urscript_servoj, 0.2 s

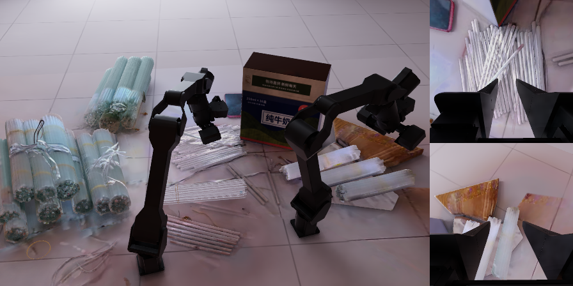R joints -72 71 66 -53 1 0, 93 -515 194, 15 -51 -85, -95 -31 2, 58. L joints -30 130 113 -59 7 59, 418 -52 67, 14 -23 -96, -99 -1 -14, 32. Camera -703 251 945, 75 -22 -62, -28 -96 0
servoj([-1.2595, 1.2326, 1.1496, -0.9259, 0.0109, -0.0079]) # right
rq_move(83) # right
servoj([-0.5323, 2.2682, 1.9724, -1.0336, 0.1248, 1.0230]) # left
rq_move(161) # left

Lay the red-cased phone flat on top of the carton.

rq_move(82) # right
servoj([-0.5163, 2.3677, 2.0869, -0.8482, 0.1440, 0.8374]) # left
rq_move(132) # left
